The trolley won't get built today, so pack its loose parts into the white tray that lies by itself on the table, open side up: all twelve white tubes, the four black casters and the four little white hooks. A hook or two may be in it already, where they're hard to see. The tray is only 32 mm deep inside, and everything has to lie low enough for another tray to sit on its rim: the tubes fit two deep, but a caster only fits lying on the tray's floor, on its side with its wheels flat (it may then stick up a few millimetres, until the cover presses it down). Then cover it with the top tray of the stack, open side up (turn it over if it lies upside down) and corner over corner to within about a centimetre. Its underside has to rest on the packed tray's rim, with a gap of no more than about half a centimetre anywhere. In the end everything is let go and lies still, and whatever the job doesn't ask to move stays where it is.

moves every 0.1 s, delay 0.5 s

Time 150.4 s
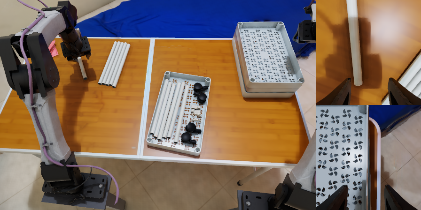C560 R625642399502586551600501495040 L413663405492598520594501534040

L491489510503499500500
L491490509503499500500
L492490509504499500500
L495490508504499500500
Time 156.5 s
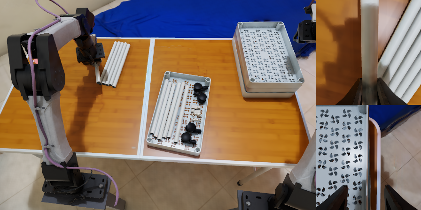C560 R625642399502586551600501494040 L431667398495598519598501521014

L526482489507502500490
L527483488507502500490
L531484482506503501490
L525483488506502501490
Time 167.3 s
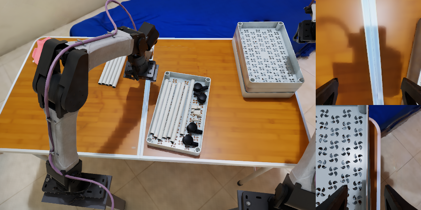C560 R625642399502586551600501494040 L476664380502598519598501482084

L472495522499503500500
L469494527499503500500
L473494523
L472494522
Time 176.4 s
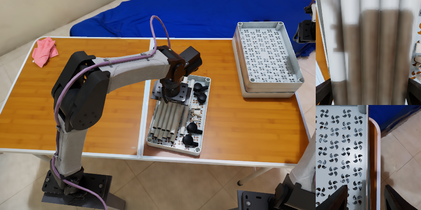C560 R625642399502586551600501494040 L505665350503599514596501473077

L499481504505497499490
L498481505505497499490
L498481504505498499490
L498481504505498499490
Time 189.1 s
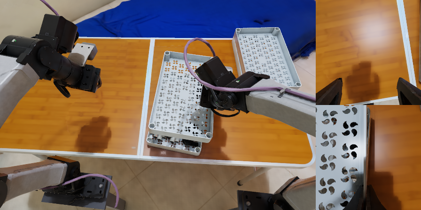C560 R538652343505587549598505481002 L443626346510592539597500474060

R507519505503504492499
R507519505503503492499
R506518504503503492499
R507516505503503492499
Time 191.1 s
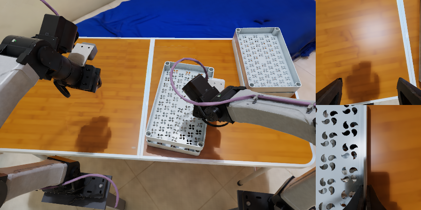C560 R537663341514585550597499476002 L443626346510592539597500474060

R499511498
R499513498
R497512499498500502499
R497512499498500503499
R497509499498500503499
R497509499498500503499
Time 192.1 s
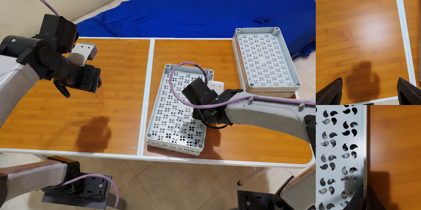C560 R537666341514585550597498476002 L443626346510592539597500474060

R498504498498500502499
R498504498498499502499
R498504498498500502499
R498504498498500502499
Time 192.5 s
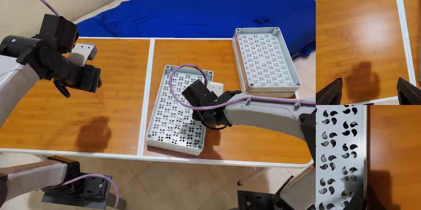C560 R537669341514585550597499476002 L443626346510592539597500474060

R499503498498500502499
R499503498
R500502498
hold
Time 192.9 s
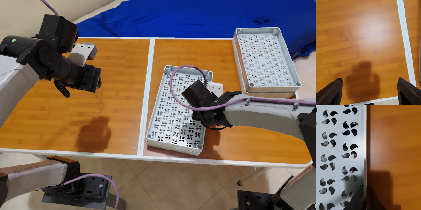C560 R537669341513585551597499476002 L443626346510592539597500474060

hold
hold
hold
R500500500499500500529
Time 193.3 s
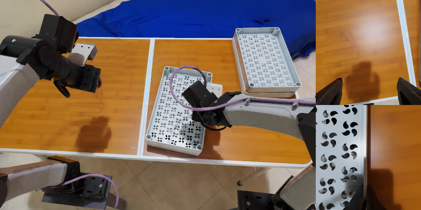C560 R537670341512586549597500477002 L443626346510592539597500474060

R500499500499500500529
R500500499499499499520
R501500498
R502500498
R502500499
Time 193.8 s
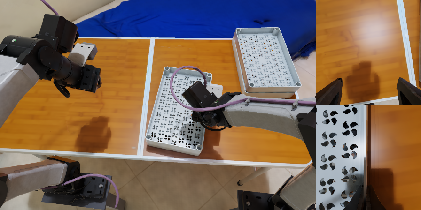C560 R536670341511586549597501476006 L443626346510592539597500474060

R502500498
hold
R500490494
R498481490
R497472486
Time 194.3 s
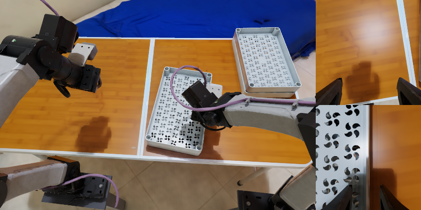C560 R536670341511586550597502476029 L443626346510592539597500474060

R495465483
R501462482
R508462481
R525468487501503499500
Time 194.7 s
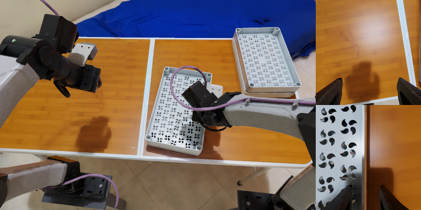C560 R537669339512587547597499476029 L443626346510592539597500474060

R537474493501503498500
R545479497500502498500
R550486497499501497500
R548491495497499497500
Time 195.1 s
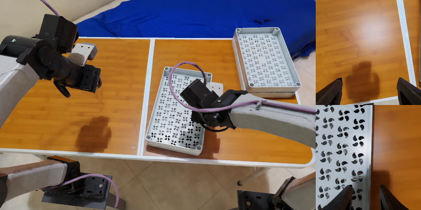C560 R535658335509587548598502479030 L443626346510592539597500474060

R545492495497497497500
R530497495497496498500
R529497495497495498500
R531496495497495498500
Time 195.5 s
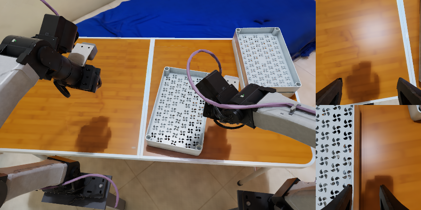C560 R546648334510585551597504474030 L443626346510592539597500474060

R538493496498496499500
R530495496499497499500
R525496496498495499500
R523498496497495499500
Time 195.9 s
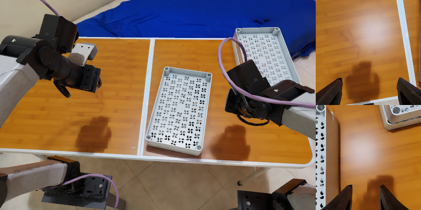C560 R558644335512586550596502473030 L443626346510592539597500474060

R524497497497495500500
R522494498499496500500
R514493500501495501500
R509492501502495501500
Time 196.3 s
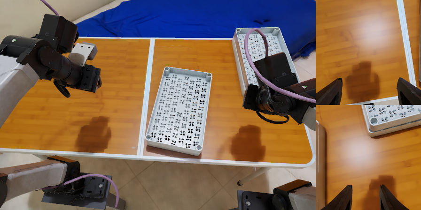C560 R569641335513585550596502473030 L443626346510592539597500474060

R508491502502496501500
R507491503502497501500
R506490504502497501500
R505491504502497501500
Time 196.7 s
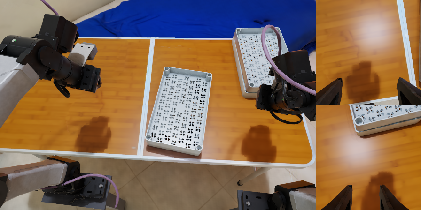C560 R578641334513587547596500473030 L443626346510592539597500474060

R506492503502498501500
R506493503502498501500
R503493503502498501500
R500494503503498501500
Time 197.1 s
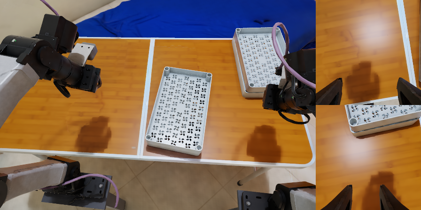C560 R581639333512588547597501475030 L443626346510592539597500474060

R498494503503498501500
R499495503503499501500
R499495503503499501500
R499495503503499501500
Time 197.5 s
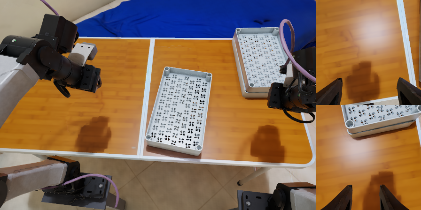C560 R584639333511588547597501475030 L443626346510592539597500474060

R499495503
R500496503
R500497503
R500498503
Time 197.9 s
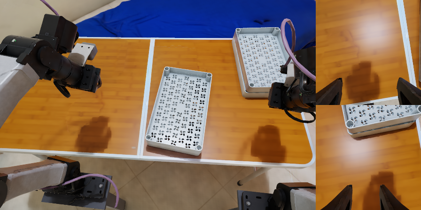C560 R584638333511588547597501476030 L443626346510592539597500474060

R500499502
R500499502
hold
hold
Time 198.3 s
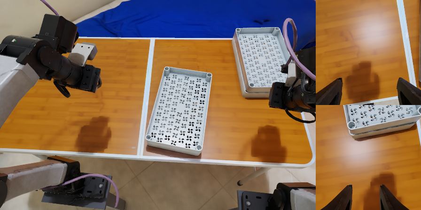C560 R583637334510587548597502477030 L443626346510592539597500474060

hold
hold
hold
hold
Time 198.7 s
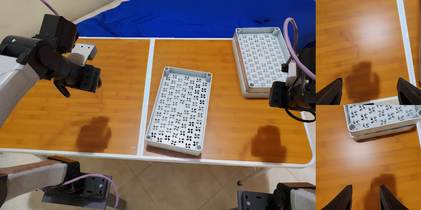C560 R583637334510587549597502477030 L443626346510592539597500474060

hold
hold
hold
hold
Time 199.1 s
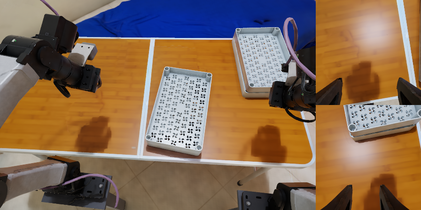C560 R583637334510587549597502477030 L443626346510592539597500474060

hold
hold
hold
hold
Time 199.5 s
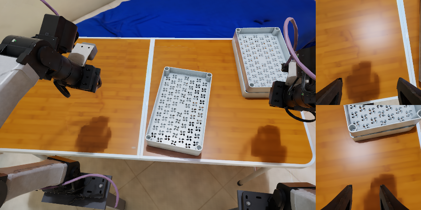C560 R583637334510586549597502477030 L443626346510592539597500474060

done
